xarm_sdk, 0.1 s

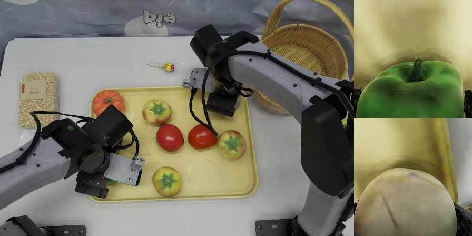R 338 -154 36, 7 -19 -98, 93 -34 13, 72. L 164 154 32, 0 0 -100, -97 25 0, 93. Camera 55 -7 721, 32 -2 -95, -3 -100 1
right.set_servo_cartesian([338.1, -153.8, 36.4, 172.4, 9.1, 68.5])
right.set_gripper_position(651)
left.set_servo_cartesian([164.5, 154.4, 31.6, -180.0, -0.1, -104.3])
left.set_gripper_position(844)

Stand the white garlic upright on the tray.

right.set_servo_cartesian([338.1, -153.8, 55.3, 172.3, 9.0, 68.5])
right.set_gripper_position(603)
left.set_servo_cartesian([164.4, 154.1, 43.5, -180.1, -0.3, -104.0])
left.set_gripper_position(846)
